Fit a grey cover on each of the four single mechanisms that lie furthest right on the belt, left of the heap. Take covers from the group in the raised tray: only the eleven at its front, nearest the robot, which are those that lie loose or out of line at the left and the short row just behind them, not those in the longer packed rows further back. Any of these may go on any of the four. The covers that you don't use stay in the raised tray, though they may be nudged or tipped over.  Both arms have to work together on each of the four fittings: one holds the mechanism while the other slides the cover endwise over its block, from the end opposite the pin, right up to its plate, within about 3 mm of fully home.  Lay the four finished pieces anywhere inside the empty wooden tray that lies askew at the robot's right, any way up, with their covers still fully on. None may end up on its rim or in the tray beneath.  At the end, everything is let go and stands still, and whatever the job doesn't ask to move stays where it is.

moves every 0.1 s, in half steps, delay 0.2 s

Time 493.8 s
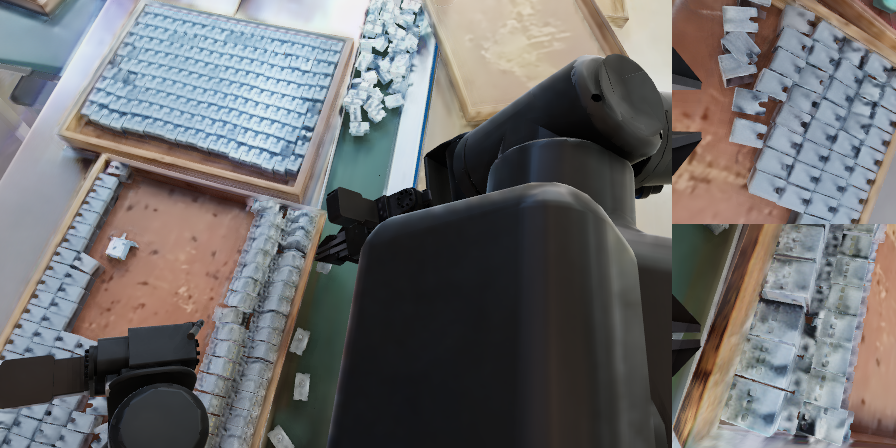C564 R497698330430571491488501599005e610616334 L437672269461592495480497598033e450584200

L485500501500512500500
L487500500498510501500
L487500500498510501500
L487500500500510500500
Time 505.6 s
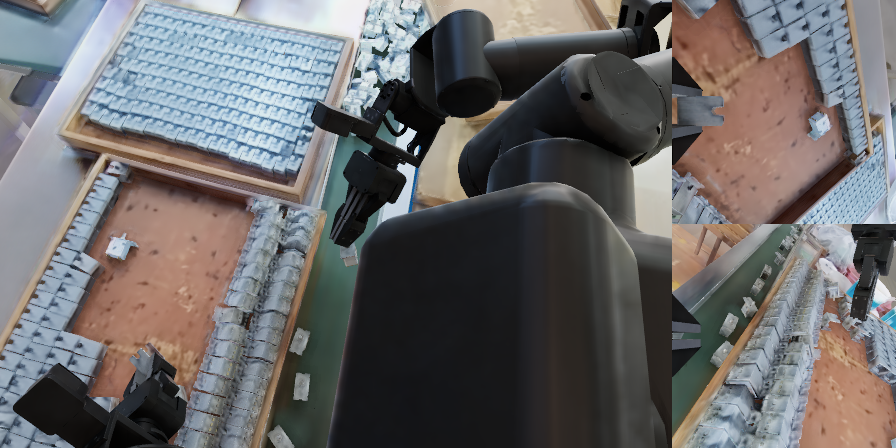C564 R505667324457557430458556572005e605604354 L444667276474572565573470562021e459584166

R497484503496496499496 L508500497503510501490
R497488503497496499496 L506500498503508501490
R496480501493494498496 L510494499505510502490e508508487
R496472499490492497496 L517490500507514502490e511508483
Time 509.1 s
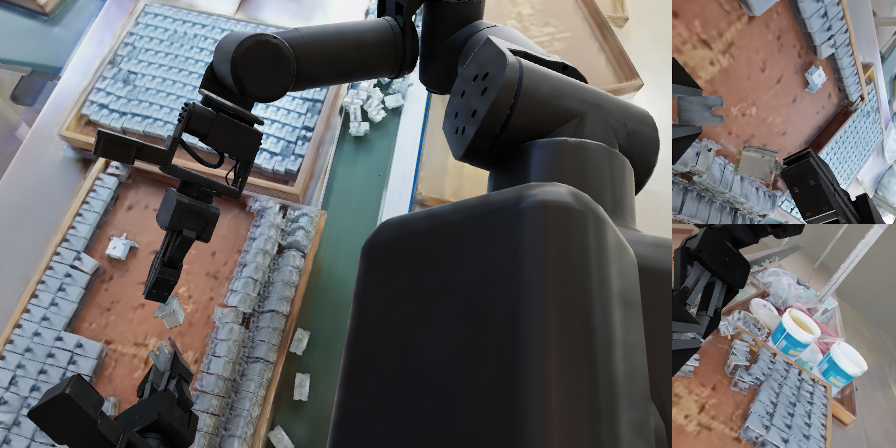C564 R448646295465541416453570554005e539620374 L451663276486564575584468543021e462585161

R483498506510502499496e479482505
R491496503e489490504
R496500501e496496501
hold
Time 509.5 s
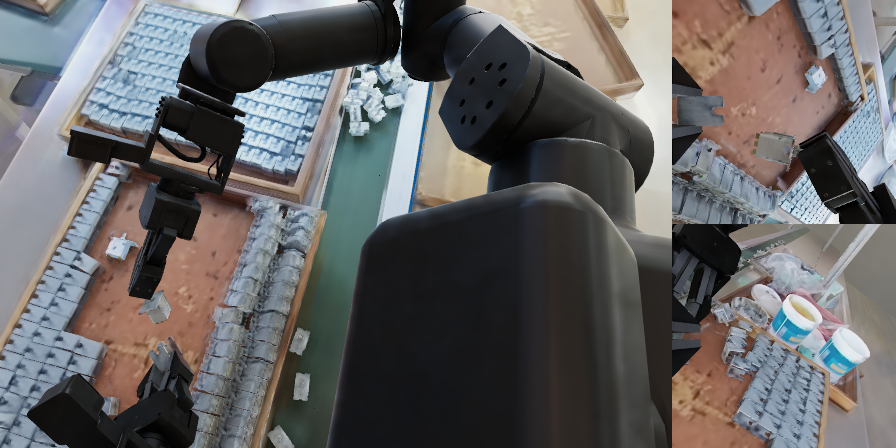C564 R443646296466549420455566560005e533616376 L451663276486564575584468543021e462585161

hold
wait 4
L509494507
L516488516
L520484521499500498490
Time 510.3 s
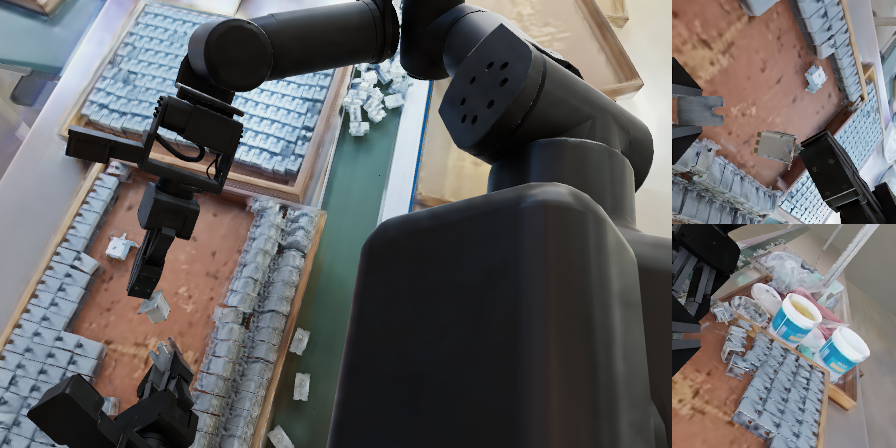C564 R443646296466549420455566560005e532615376 L451663277486564575584468543021e462584161

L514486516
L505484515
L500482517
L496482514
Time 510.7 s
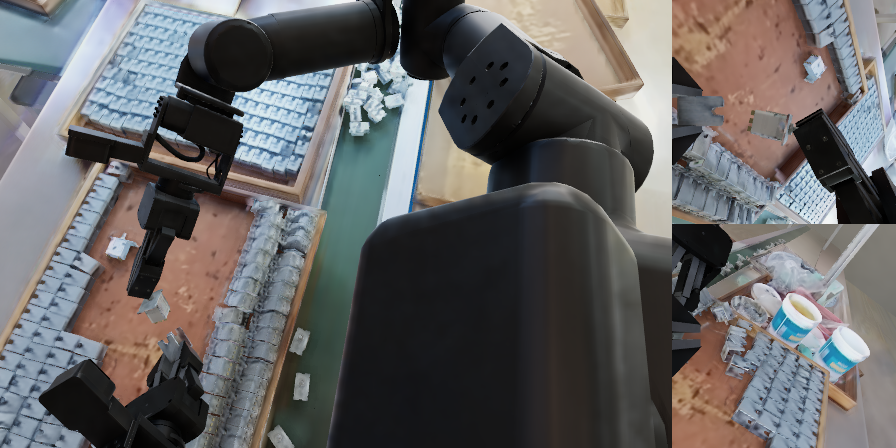C564 R443646296466549420455566560005e532615376 L454661280486565575584467544021e461584163

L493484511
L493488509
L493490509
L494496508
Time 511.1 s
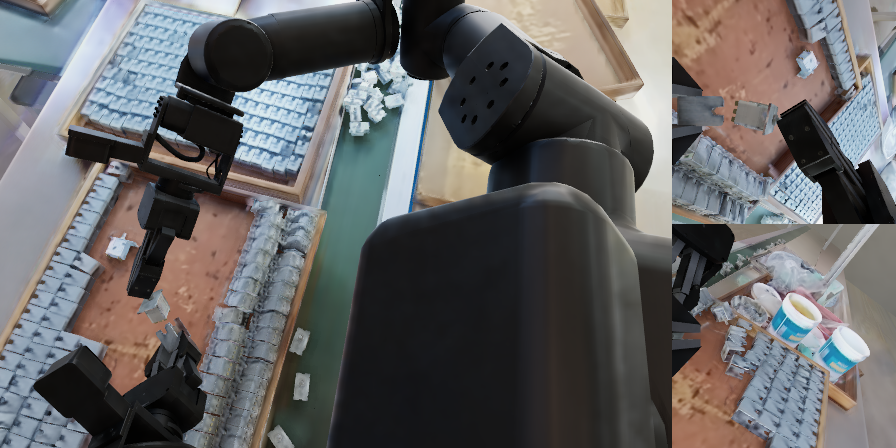C564 R443646296466549420455566560005e532615376 L454658282486565575584467543021e459583165

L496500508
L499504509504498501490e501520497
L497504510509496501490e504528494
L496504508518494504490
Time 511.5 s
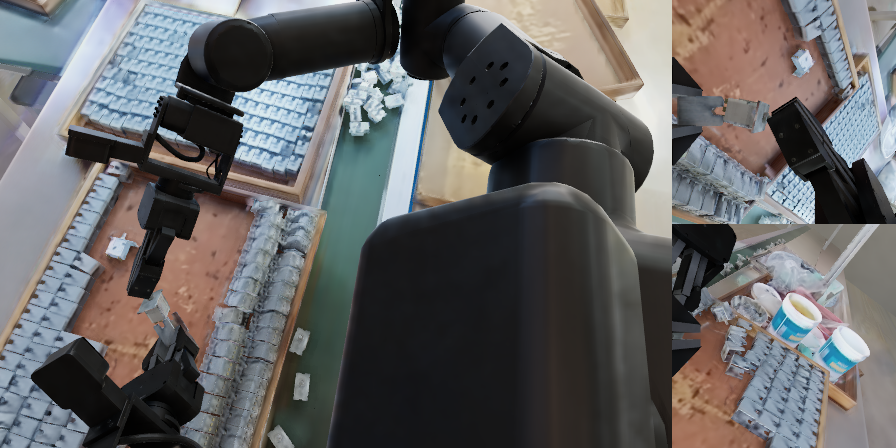C564 R443646296465549420455566560005e532615376 L453658284486564575584467543021e459583166

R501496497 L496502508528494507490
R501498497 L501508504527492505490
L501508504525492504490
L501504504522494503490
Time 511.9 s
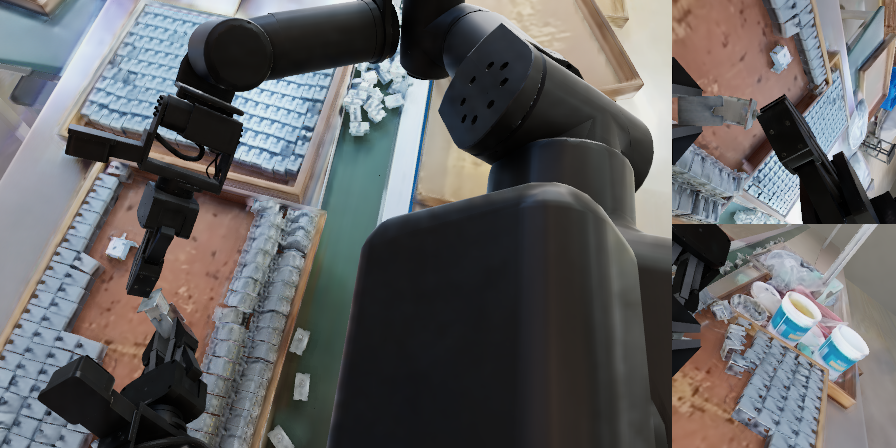C564 R443646297465549420455566560005e532615376 L452657286482553583584466541021e461590164

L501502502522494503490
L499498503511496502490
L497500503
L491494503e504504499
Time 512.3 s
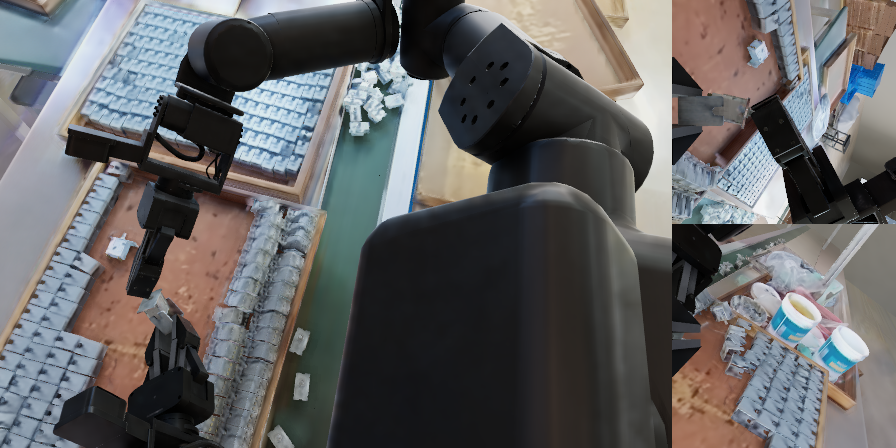C564 R443646296465549420455566560005e532615376 L452656288476536590584462538021e463599162

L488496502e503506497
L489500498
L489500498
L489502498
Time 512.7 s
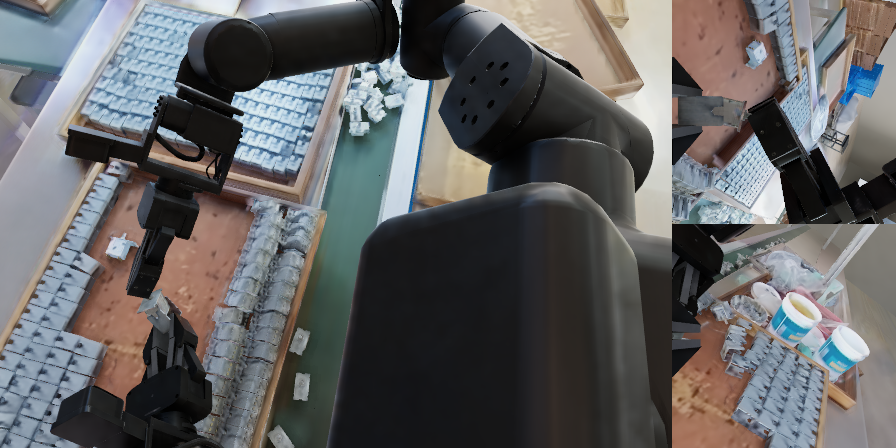C564 R443646296465549420455566560005e532615376 L451656288475536590584461538021e464600162

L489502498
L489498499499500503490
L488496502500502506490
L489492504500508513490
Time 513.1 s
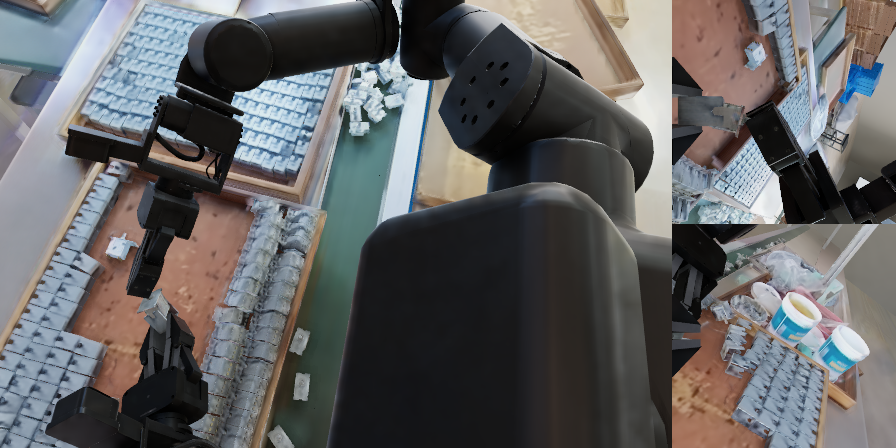C564 R443646297465549420455566560005e532615376 L450657288476536590584461538021e464600162

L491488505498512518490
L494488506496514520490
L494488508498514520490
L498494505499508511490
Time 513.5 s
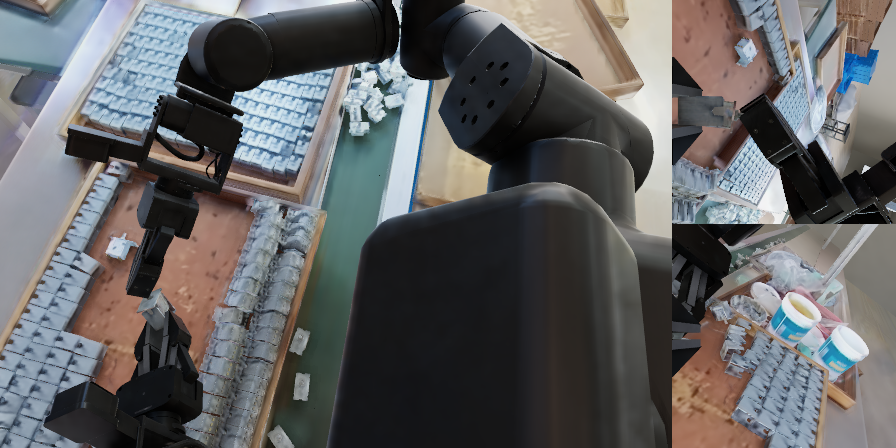C564 R443646296465549420455566560005e532615376 L449655289479534592590470532021e463598163

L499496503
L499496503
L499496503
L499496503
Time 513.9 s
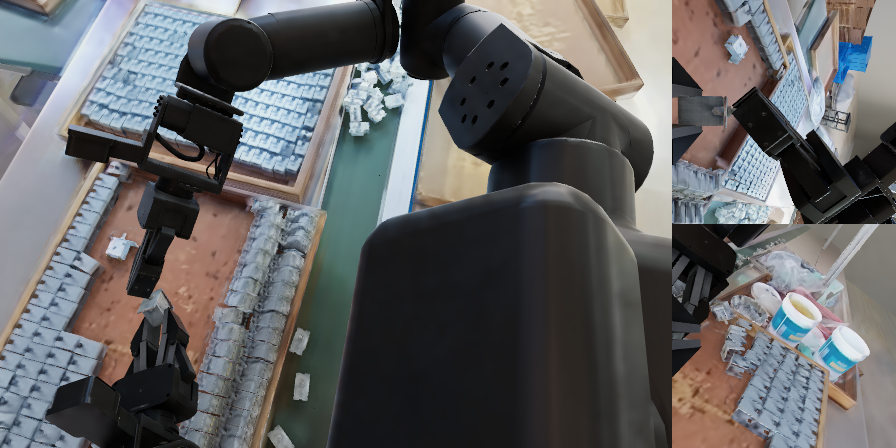C564 R443646296465549420455566560005e532615376 L449655290481534592593476528021e462597163

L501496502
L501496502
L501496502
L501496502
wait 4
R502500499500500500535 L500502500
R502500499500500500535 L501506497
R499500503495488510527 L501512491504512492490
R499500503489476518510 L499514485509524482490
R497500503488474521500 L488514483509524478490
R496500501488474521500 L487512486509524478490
